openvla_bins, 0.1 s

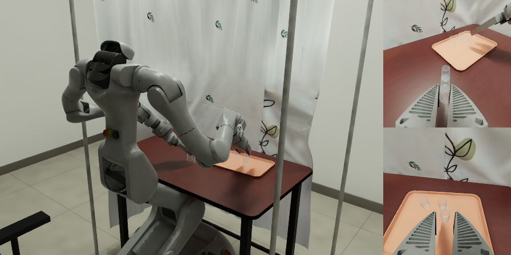R 271 127 1989, 36 45 82, 86 18 -48, 43. L -11 129 2055, 69 60 41, 26 33 -91, 25. Camera 890, 0 -94 -34

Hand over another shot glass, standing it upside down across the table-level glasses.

129 128 128 129 129 129 92 128 128 128 128 128 128 51
